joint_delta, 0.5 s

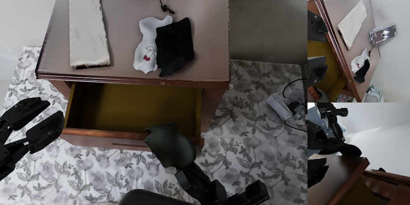R joints 44 -16 16 -123 -56 -7 58, 225 -23 374, 52 65 55, 76 -7 -64, 16. L joints 84 48 122 -153 115 38 -13, 315 248 565, 75 -52 -41, -57 -82 0, 29. Camera 149 -6 1051, 35 8 -93, 2 -100 -7

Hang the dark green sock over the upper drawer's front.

R498501501503501499503521 L500500500500500500500499
